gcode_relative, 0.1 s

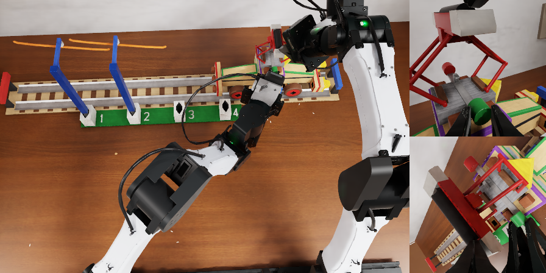R 504 -180 248, 48 39 -78, -61 -49 -62, 0. L 485 -167 162, 90 -44 3, -44 -90 -1, 18. Camera 29 22 899, 37 -1 -93, -4 -100 0

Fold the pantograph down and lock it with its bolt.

T1 G91 G1 X0.0 Y0.0 Z0.0 A0.1 B0.1 C0.0 S0.0
T2 G91 G1 X1.0 Y0.0 Z-2.0 A0.0 B0.0 C0.0 S11.2
